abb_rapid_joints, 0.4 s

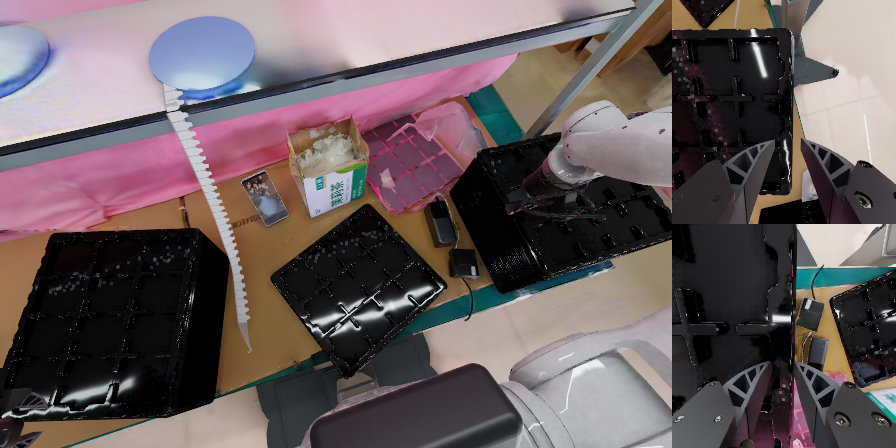R joints 70 -48 -117 -104 -55 -41 -11, 308 -461 219, 0 0 -100, 2 100 0, 25. L joints 90 67 -34 -115 -22 -41 -28, 172 506 303, -2 -1 -100, -96 26 1, 41. Camera 121 32 872, 38 -12 -92, -29 -96 0
T_ROB_R: MoveAbsJ [70.1,-48.0,-117.1,-104.4,-54.7,-41.4,-11.1], vmax, fine, tool0;
T_ROB_R: g_MoveTo 25.0;
T_ROB_L: MoveAbsJ [90.3,67.0,-34.4,-114.9,-22.2,-40.6,-27.6], vmax, fine, tool0;
T_ROB_L: g_MoveTo 41.1;

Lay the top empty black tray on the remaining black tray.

T_ROB_R: MoveAbsJ [71.7,-51.5,-118.3,-104.4,-54.9,-42.4,-14.2], vmax, fine, tool0;
T_ROB_R: g_MoveTo 0.0;
T_ROB_L: g_MoveTo 41.8;
